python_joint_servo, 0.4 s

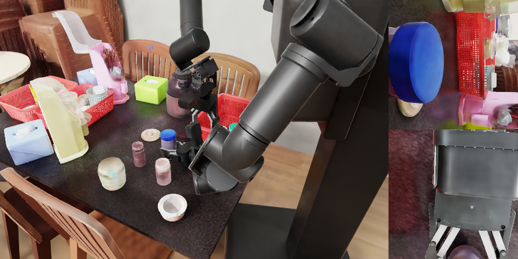R joints 76 -160 -47 -119 -124 39 -34, 253 -79 132, -1 0 -100, 91 -41 -1, 71. L joints 143 160 67 -66 48 -41 46, 381 -42 42, 85 -49 -21, -50 -87 0, 56. Camera 169 759 700, 12 -81 -57, -99 -14 0
right.servo_j([1.327, -2.792, -0.814, -2.076, -2.171, 0.685, -0.596])
right.gripper.move(0.071)
left.servo_j([2.496, 2.795, 1.161, -1.153, 0.843, -0.713, 0.811])
left.gripper.move(0.056)

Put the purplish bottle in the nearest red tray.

right.servo_j([1.305, -2.887, -0.876, -1.890, -1.926, 0.859, -0.290])
right.gripper.move(0.076)
left.gripper.move(0.043)
